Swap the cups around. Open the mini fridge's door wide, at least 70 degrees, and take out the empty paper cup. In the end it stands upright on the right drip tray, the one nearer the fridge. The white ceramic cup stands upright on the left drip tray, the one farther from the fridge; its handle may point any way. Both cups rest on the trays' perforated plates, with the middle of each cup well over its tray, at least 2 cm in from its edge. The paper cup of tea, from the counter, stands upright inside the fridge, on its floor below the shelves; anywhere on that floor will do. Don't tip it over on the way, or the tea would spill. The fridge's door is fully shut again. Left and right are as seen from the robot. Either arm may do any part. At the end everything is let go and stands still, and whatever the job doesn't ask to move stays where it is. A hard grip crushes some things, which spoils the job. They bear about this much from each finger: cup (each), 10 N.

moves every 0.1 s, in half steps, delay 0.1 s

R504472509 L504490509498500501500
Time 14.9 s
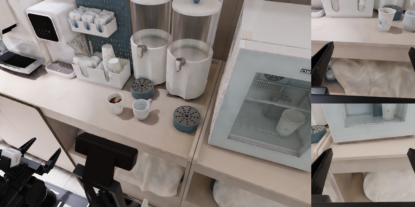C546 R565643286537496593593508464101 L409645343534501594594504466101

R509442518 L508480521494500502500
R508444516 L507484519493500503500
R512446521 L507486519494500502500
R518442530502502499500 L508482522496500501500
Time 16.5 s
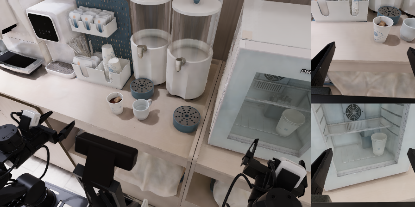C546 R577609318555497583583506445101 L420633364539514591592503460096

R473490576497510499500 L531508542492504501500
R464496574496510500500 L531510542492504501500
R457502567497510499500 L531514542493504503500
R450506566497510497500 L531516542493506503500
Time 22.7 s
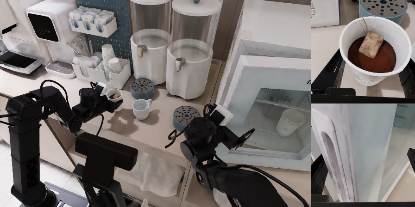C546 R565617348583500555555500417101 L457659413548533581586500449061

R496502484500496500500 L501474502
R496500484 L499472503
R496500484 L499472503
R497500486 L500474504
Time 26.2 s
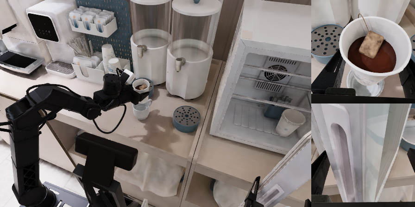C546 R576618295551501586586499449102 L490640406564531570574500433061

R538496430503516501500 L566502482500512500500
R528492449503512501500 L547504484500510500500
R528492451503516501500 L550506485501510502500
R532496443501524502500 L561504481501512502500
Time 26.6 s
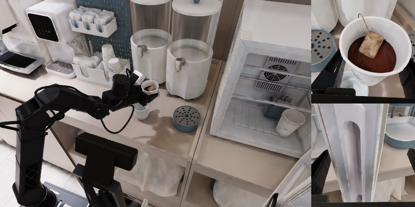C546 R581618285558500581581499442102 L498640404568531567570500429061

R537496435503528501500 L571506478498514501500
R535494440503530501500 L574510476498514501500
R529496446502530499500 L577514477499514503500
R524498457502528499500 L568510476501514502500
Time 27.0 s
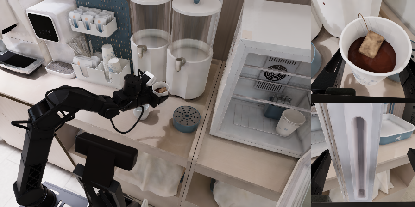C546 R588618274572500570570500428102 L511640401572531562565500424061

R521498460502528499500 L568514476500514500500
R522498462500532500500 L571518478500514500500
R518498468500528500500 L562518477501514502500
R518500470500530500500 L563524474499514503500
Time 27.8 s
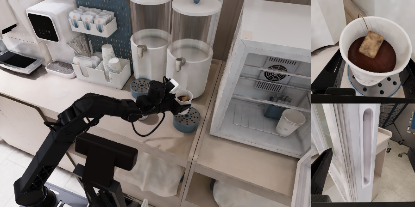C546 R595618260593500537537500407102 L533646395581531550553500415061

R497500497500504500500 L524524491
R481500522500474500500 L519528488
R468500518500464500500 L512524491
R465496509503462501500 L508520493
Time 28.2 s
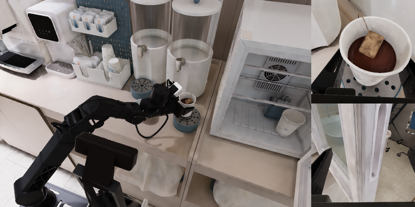C546 R593618263589500546546499411102 L536650395581531549552500414061

R463496510503464501500 L506514493
R458494520503462501500 L503514492
R454496532502462499500 L503512492
R454498537502464499500 L503510492
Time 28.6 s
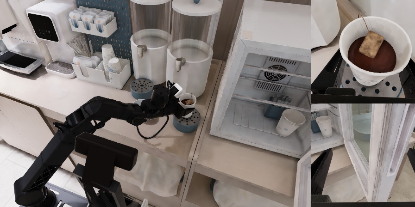C546 R584618267573500569569500427102 L537651395582530549552500414061

R459498550500466500500 L501510491499502503533
R462500559500468500500 L501508491499502503533
R473502553498476501500 L500510489499502503522
R474504555498478501500 L495510487499502503505
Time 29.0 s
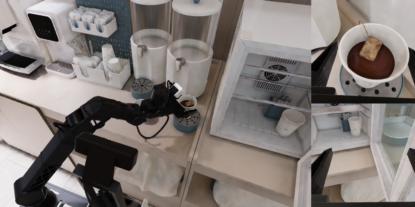C546 R576618277556499583583500444102 L537651395582530549551500414093

R468502563498474501500 L489508487
R474504561498476501500 L488504490
R476506562496478501500 L482502487
R470504569498474501500 L477502483
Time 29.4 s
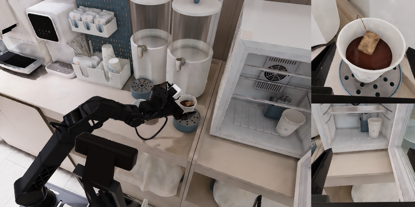C546 R570617289539499592592500461102 L535651393582529549551500414094

R472506573498474501500 L471500481
R474506572496476501500 L466496479
R473506574496476501500 L462494478499498503500
R471506575498476501500 L459494477
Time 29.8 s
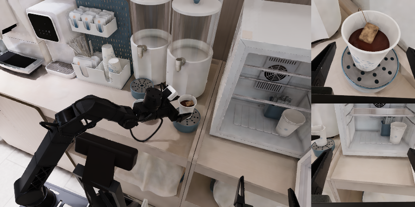C546 R565617301526499597597500474102 L530649390582530549551500414094

R481508552496484501500 L472498483499498503500
R488504554496490501500 L466498485499494503500
R490492564498492501500 L458496484499492503500
R487492580496488501500 L450492480499492503500
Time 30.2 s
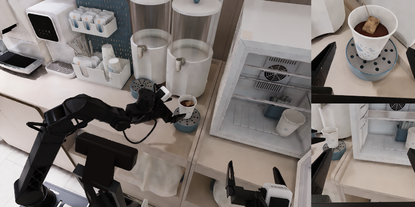C546 R561616312515499599599500485102 L523647387581530551554500416094

R493496554496492501500 L465494486
R493496554498496501500 L461506493499496503500
R490496564498496501500 L449514500499494503500
R483502579496492501500 L437520502497490503500
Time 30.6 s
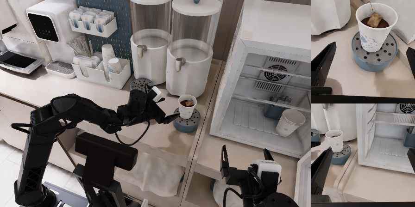C546 R559615325510501600600499490102 L515646384579530554556500417094

R489502555496496501500 L452512508499492503500
R486506554496496501495 L453512507499494503500
R481508563499494503495 L445516506499492503500
R477516575496494501500 L433518508499490503500
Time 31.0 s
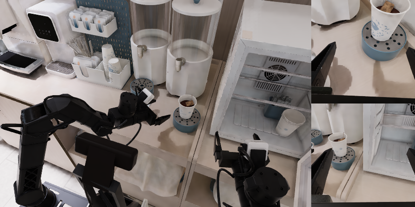C546 R557616335506502600600500494099 L507647385576530557560500420094

R486516552 L451514506499494503500
R480516550498496501500 L451514506499494503505
R477518558500494500500 L445514506499492503505
R471530571498494501500 L434516508499490503500
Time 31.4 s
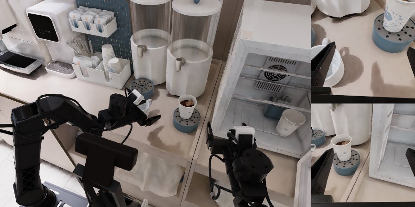C546 R553618346503503600600500497097 L497648386574530561563500423097

R480526550 L453514505499494503500
R476526545498496501495 L455516504499494503500
R472528551498496501495 L446516505499494503500
R465540560496494501500 L436516505499492503500
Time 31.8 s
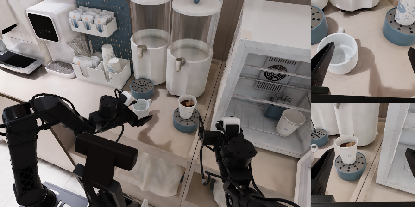C546 R548623356500504600600500500095 L488650387571530564567500425098

R476532543 L453512505498494501500
R476530539498496501500 L460512502498494501500
R474530538 L461514504499494503500
R472538538498496501500 L461512504499494503500
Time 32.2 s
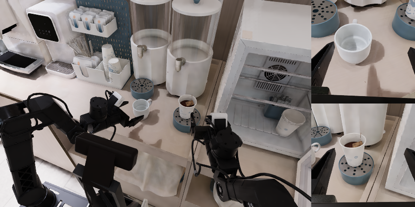C546 R543629364497505600600500503093 L480651388569529566569500428098

R476536533 L467510504
R482524526 L473510502
R489512515 L481508501
R492512512500498500500 L485508501499496503500
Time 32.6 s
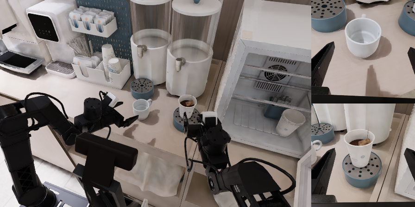C546 R539635369496507600600500504093 L475652389568530567571500429098

R492510514 L487506500
R490512514 L485508501
R490514512498498501500 L485506501
R492512512 L485506501
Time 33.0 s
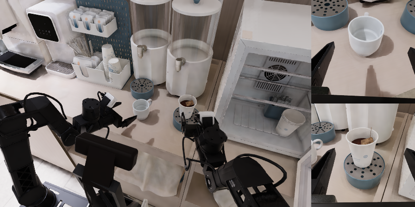C546 R537637371495507600600500505093 L473652389567530568571500430098

R492510512 L487506500
R492512512 L488508502
R495508508 L490508502
R500504504 L492506501
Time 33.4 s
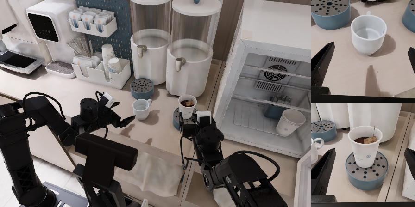C546 R536639373494507600600500506093 L471653389567530568572500430098

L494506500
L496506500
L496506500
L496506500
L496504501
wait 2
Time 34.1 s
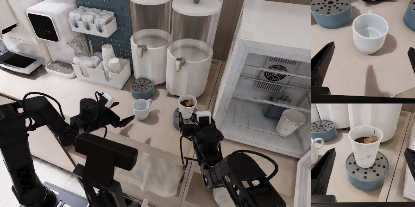C546 R536639373494507600600500506093 L471653389566530569572501430098

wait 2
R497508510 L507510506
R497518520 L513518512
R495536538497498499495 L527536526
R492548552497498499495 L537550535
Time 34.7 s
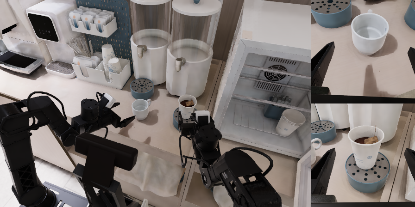C546 R535641376494507600600500506092 L472655390566530569572501430098

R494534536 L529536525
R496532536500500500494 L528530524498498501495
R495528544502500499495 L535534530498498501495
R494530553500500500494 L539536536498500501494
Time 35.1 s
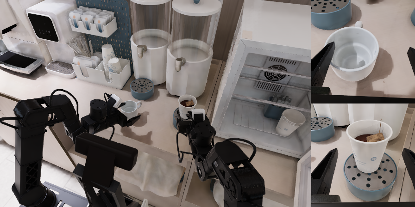C546 R534647384494507600600500506086 L477661396566530569572501431096

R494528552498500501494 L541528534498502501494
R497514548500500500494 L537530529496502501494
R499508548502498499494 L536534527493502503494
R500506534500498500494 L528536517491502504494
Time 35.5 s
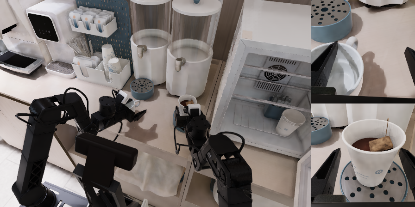C546 R533652395494506600600500506077 L484661405565525571573502432087

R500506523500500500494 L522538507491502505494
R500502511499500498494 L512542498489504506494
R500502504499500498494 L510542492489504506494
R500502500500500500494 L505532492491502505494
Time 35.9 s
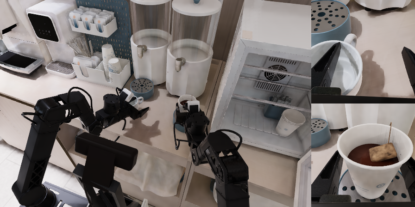C546 R533652398494507600600500506070 L486662407566526571573502432081

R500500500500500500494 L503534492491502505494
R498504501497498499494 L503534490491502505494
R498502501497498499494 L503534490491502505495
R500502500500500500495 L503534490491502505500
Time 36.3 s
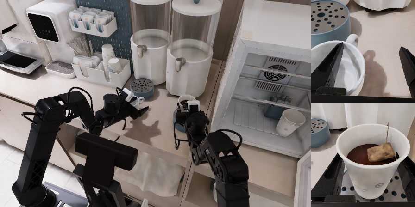C546 R533652398494507600600500506064 L486662407566525571573501432073

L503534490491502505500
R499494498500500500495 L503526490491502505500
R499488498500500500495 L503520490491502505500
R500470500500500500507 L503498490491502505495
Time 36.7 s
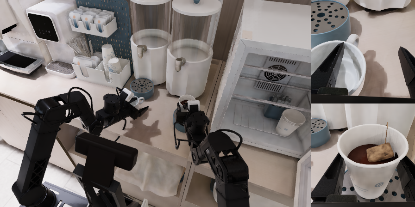C546 R533652398494507600600500506062 L486662407566526571573501432072

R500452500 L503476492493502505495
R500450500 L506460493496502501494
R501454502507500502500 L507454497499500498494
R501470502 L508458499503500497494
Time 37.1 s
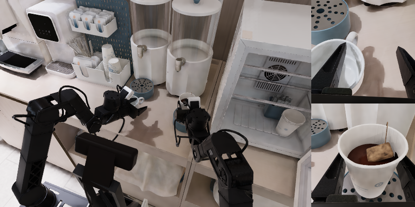C546 R533649398494510599600500506062 L485660406565532569573501431065

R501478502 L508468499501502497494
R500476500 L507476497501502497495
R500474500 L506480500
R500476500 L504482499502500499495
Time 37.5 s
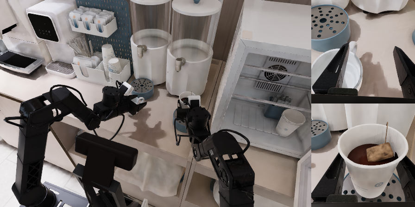C546 R533648398494510599600500506062 L486655406565531569573500431058

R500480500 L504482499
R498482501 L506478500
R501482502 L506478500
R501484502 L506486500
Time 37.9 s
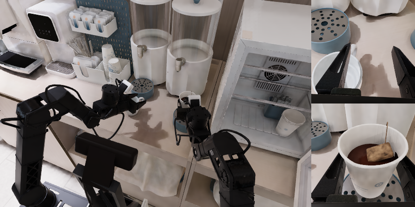C546 R533647398494510599600500506062 L486652406565532569573500431054

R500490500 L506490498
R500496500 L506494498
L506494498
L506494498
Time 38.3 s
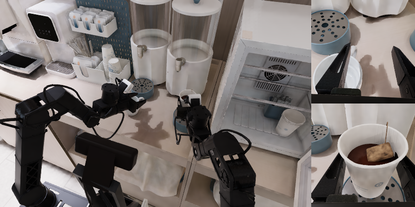C546 R533645398494508600600500506062 L486651406565531569572500431054

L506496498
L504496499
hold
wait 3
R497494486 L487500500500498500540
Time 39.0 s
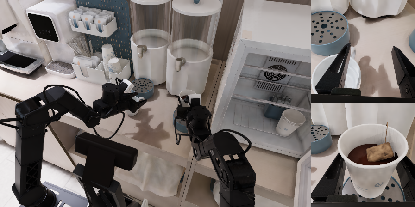C546 R533645398494508599600500506062 L486651406566531569572501431054

R495490474500498500500 L475502501500496500540
R494480451500496500500 L458502501500492500535
R491476435500494500500 L448508503498490501516
R491476435 L450508504498492501506
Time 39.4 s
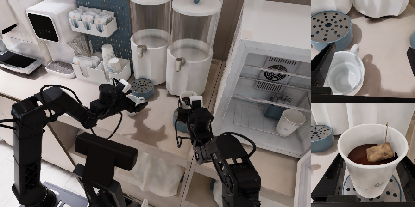C546 R533642392493508599600500507062 L483650405564530570574501432098

R504480437 L453510505498492501500
R515486432 L453514505498492501500
R518490440497502499500 L458514503498492501500
R533494447497508499500 L474524504
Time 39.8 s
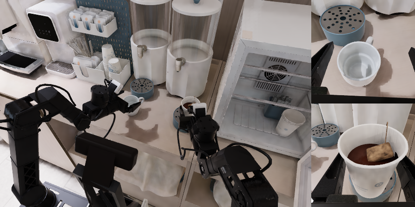C546 R533638379491507599600500509062 L475651406560530574577501436101

R551498449500514500500 L486534508
R561502451500516500500 L489540511
R564506454497516499500 L493550511
R568506459497518499500 L500546513
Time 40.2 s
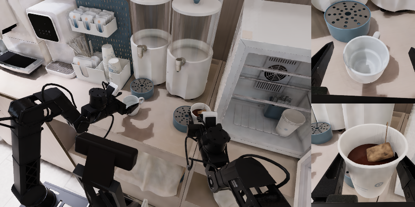C546 R542637370498507600600500502062 L473655407560529575578500438101

R571504461498520501500 L504544511
R572508469498518501500 L505542513497498503495
R576510476500518500500 L506536515498498501495
R574512481500516500500 L508532514498498501494
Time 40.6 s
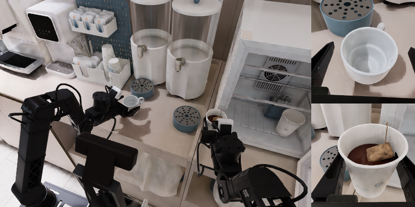C546 R555637364509507599600500490062 L474662409559530575578500438098

R573514490497516499500 L507524512500500500494
R575516495497516499500 L504518509500500500494
R579516500498514501500 L501514508500500500494
R579518505498514501500 L500510504498500501494
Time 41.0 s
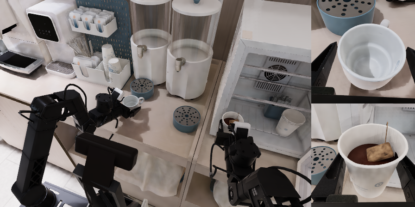C546 R569638362519507598598500481062 L475666411559530575579501438090

R580520508498516501500 L499506503498500501494
R576518510498514501500 L499504503500500500494
R564524529498510501500 L499504503500500500494
R554528548500508500500 L498504501498500501494
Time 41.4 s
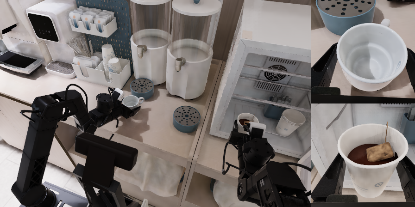C546 R583641363528507596596501472062 L475666411559530575579501438082

R540528549 L498504501498500501494
R531526554 L500502500500500500494
R528518564 L500500500500500500494
R526518574
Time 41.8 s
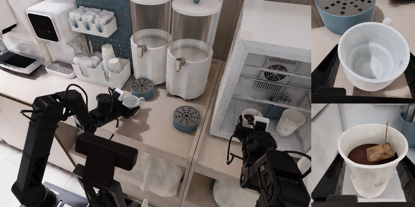C546 R591646375530507595595501470062 L475667411559531575579500438075

R525522572
R524520568
R517520545 L500492500500500500507
R508524522 L500486500
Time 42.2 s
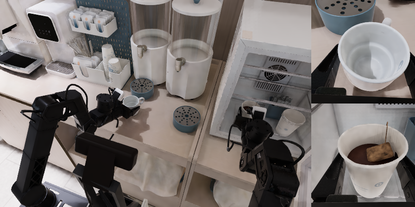C546 R594649386530507595595501470062 L475667411559531575579500438075

R505522507 L500468500
R503518503 L500446500
R503508501 L501424502
R502504499 L502408506507500495500
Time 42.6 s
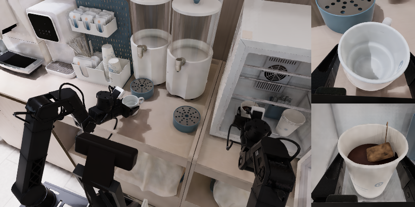C546 R595652388530507595595501470062 L475662411558535574578500438075

R501504497497502499524 L502422506507500495500
R500504496497502499524 L500438506507498495500
R498504488498502501516 L500464504505498496500
R495506481 L500478504
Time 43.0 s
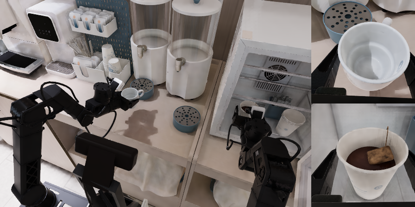C546 R595650387530506595595500470085 L475653411558534574578500438075

R488504457 L501482504
R482500441 L501484504
R480492431496504501500 L501482504
R481488428496508501500 L500484504
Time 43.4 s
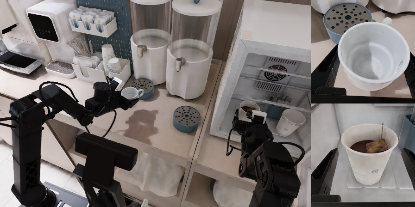C546 R593648378531506595595500468086 L475653411558533574578500438075

R482490441496506501500 L499484503
R507494444496514501500 L501490502
R534496442496524501500 L501494502
R529502459494518502500
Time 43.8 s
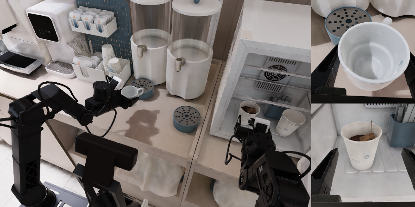C546 R592644368538506592592500462086 L475651411559532575579500438075

R540502466496520501500
R555506464496526501500
R559510465496526501500
R549508471496520501506
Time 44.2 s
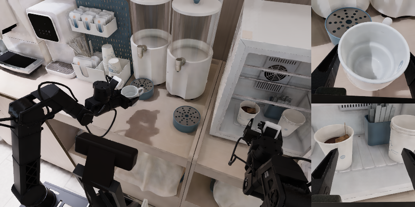C546 R601642361552505586586500448086 L475651411559531575579500438075

R540510474496518501506
R533508479497516503500
R526510484497512503500
R522508485496510501500
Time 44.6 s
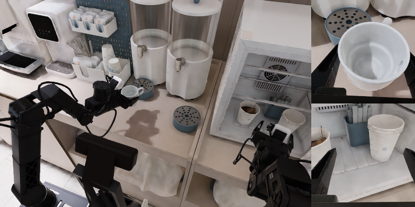C546 R608642357561505579579500439091 L475651411559531575579500438075

R519508488496508501500
R512508493496504501500
R512510493496504501500
R514508491496506501500
